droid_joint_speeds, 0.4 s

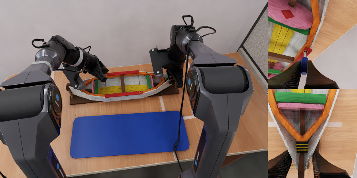R joints -5 113 -84 0 61 -93, 394 -191 68, 6 0 -100, 100 -1 6, 33. L joints 3 112 -80 -40 53 -94, 440 64 99, 28 -50 -82, 87 48 1, 10. Camera -31 6 646, 56 -7 -83, -12 -99 0

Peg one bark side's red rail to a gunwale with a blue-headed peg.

[0.00, 0.00, 0.00, 0.00, 0.00, 0.00, 0.70, 0.00, 0.03, 0.04, -0.04, -0.06, 0.07, 1.00]
